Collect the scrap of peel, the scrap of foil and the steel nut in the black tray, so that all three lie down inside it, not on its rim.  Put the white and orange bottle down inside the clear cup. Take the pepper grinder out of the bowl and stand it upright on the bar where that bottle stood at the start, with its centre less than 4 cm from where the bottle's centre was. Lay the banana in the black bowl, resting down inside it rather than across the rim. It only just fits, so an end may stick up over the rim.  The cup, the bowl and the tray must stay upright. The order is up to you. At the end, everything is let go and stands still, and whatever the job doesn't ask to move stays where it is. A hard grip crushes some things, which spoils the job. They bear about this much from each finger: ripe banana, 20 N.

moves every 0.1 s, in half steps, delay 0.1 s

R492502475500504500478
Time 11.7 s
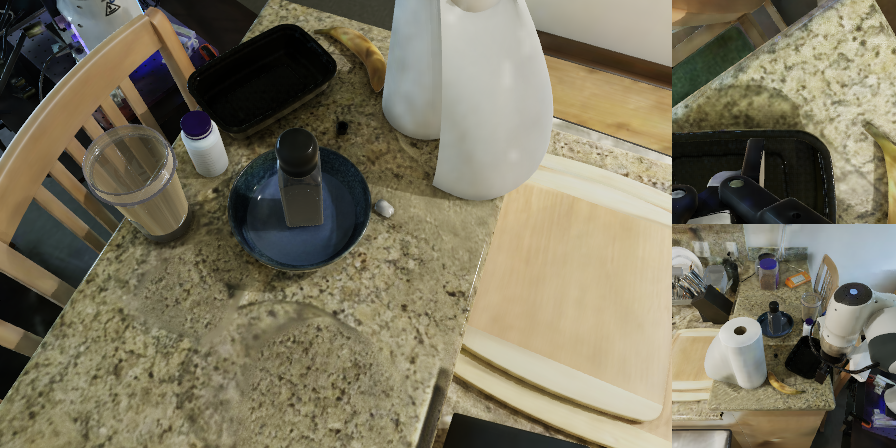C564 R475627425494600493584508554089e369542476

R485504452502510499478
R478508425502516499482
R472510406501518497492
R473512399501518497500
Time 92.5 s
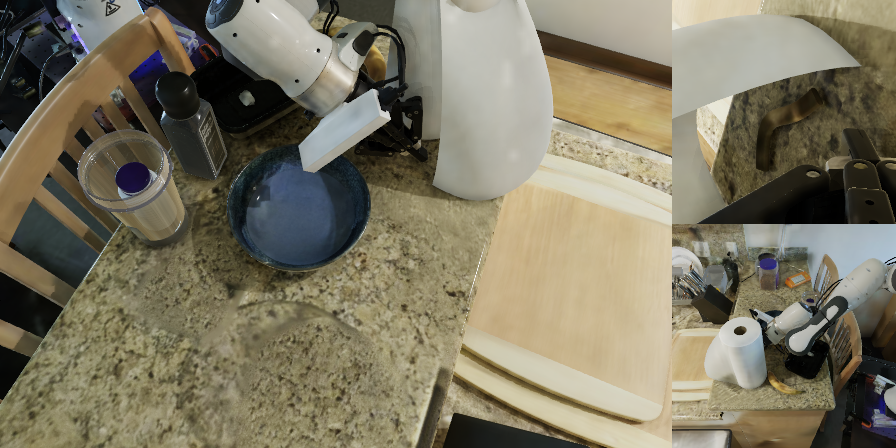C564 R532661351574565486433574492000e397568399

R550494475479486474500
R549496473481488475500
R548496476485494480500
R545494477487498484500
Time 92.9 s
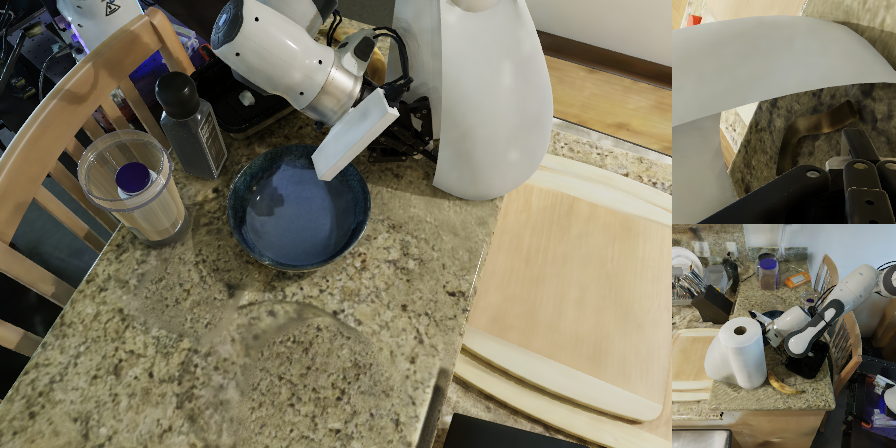C564 R537660350580558486441578482000e396575393

R537494478488500488500
R535494481485500491500
R534496482482498492500
R530498479481498495500
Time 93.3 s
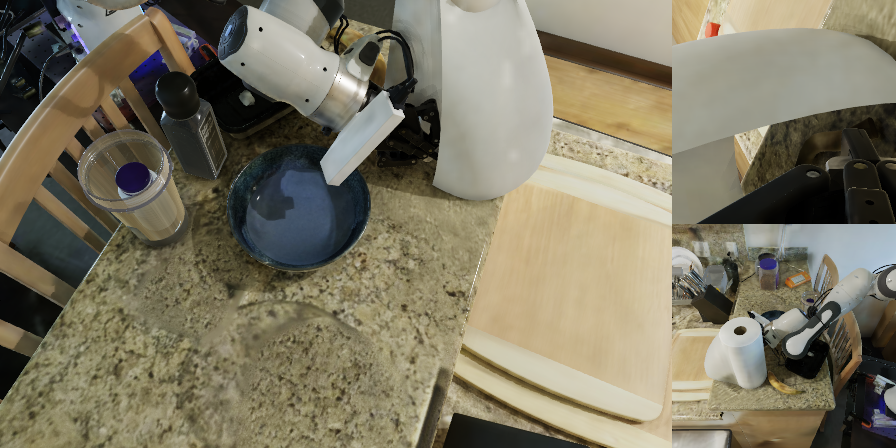C564 R540660349583554485444580479000e398579391

R529504477477496497500e543514504
R529506475472496501500
R523508477477496501500
R518502482485500500500
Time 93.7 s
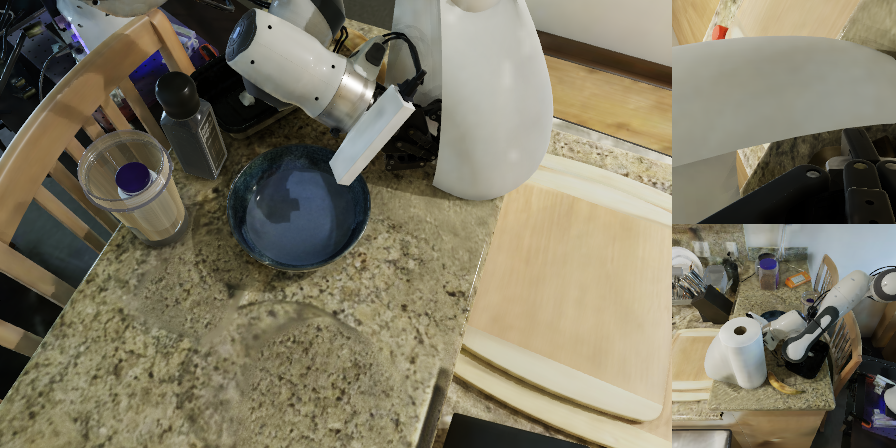C564 R543660347583552482445578471000e401580391

R516492487490500498500
R511490489492502497500
R506494489495502498500
R506496489495502498500
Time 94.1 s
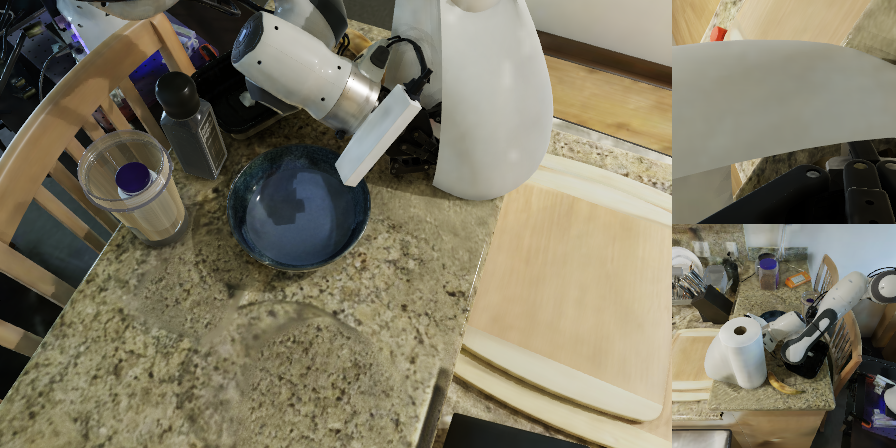C564 R544660347584552481445577467000e403581392

R506498493
R502500495
hold
R497504499
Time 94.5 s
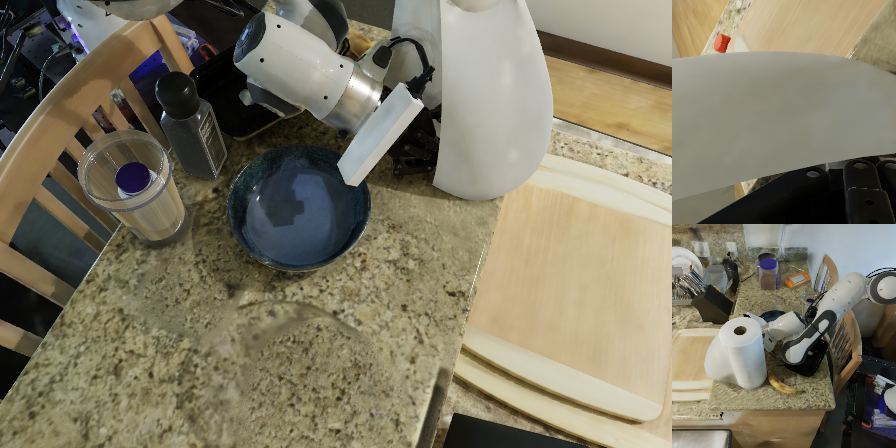C564 R545659346584551480445577466000e404581392

R498504501
R498506501
R498504501
R498504501
R498504501
R498504501
R498504501
R499504503498496505500
R499506503495492509500
R499506503494490511500
R498504501495488513500
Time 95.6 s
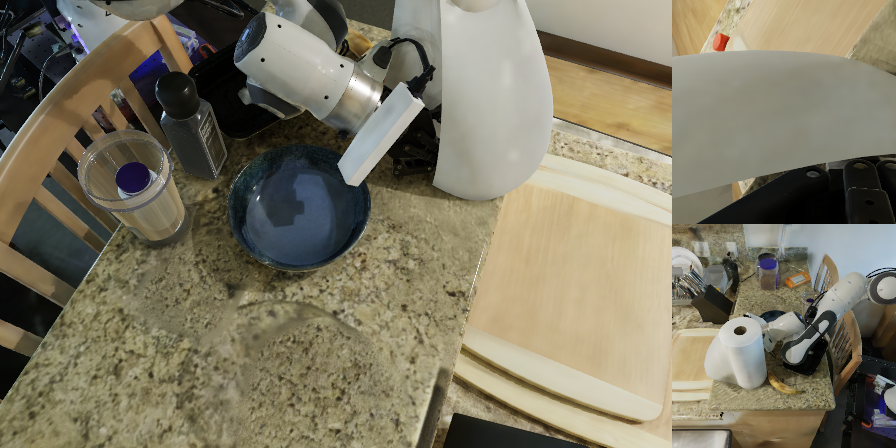C564 R545660346584551480445576465000e404581392

R499500498495490513500
R499496498494490511500
R500494496494490511500
R499494498494490511500
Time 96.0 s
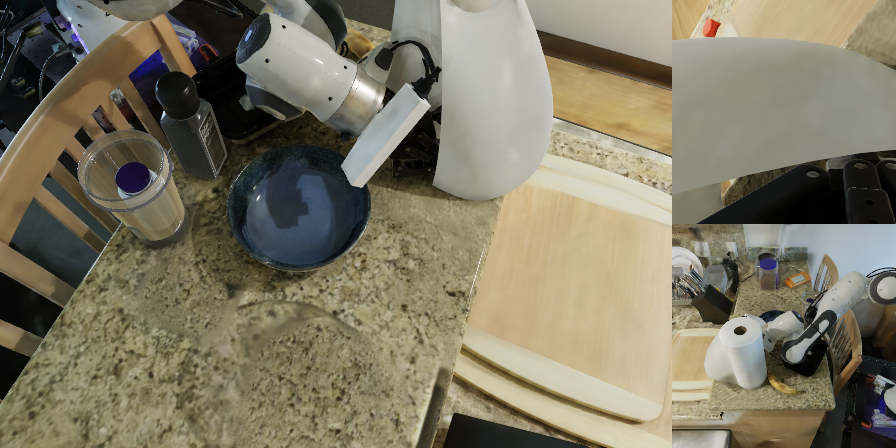C564 R545661346582554482443573462000e404581392

R498494496495492509500
R499494498495492509500
R497494499496494506500
R497494499496494506500
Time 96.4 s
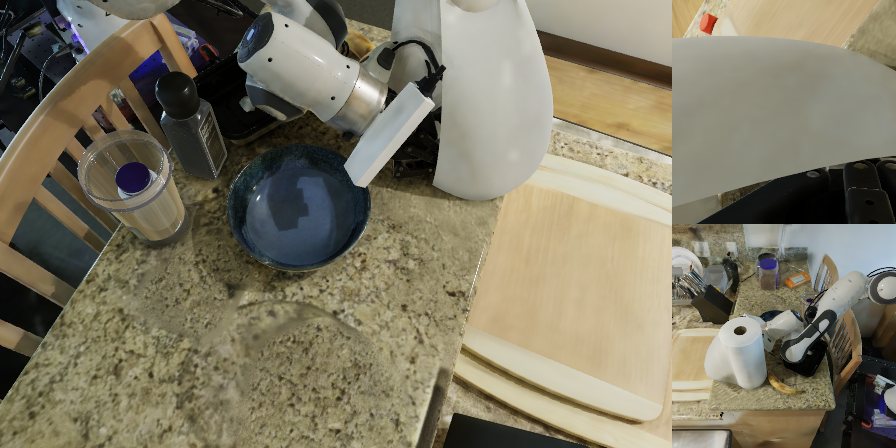C564 R545661346582555483443572460000e404580392

R497494499498496505500
R497494499
R500494500
R501494502
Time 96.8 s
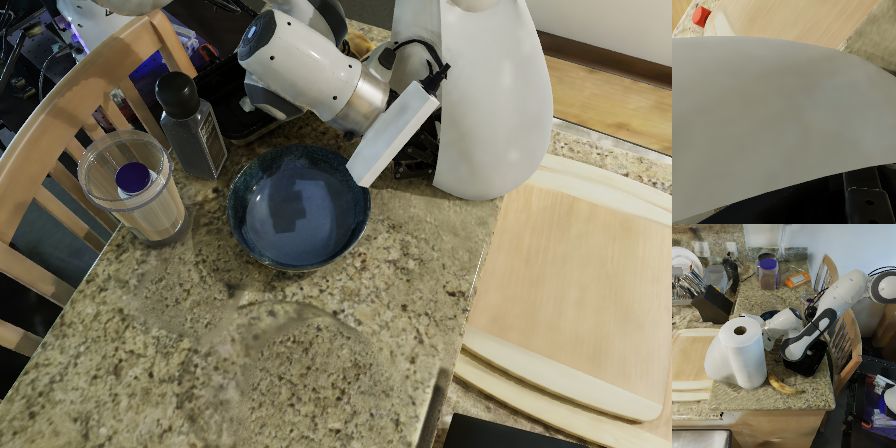C564 R545661345580557483441569458000e404580393

R503494503
R504496505
R503498503
hold
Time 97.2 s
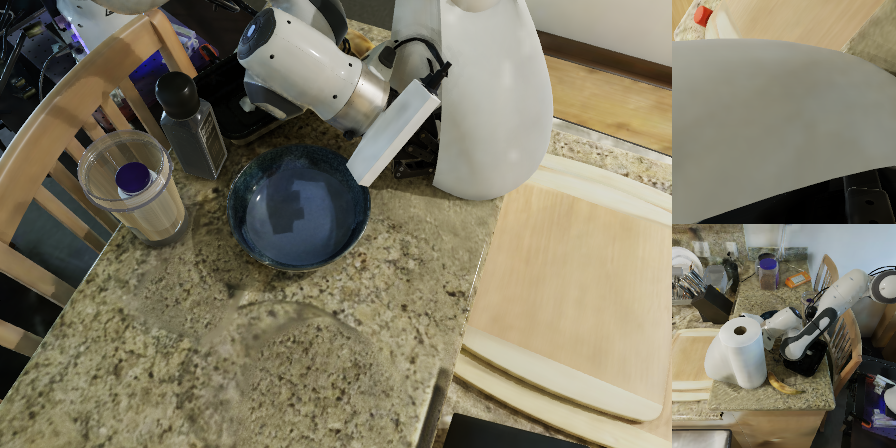C564 R545660346580557483442569458000e404579393

hold
hold
hold
R501504502
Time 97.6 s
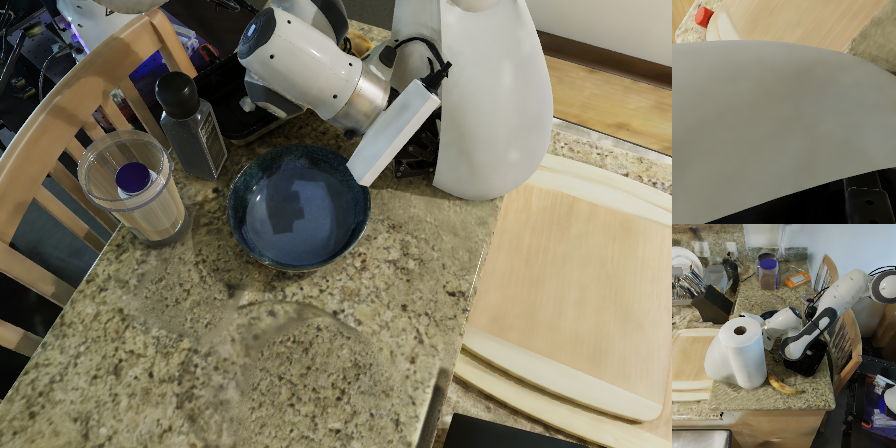C564 R545660346580557484442570458000e404579393

R499508503
R499510503
R499512503
R500512500
R499514498
R500512496
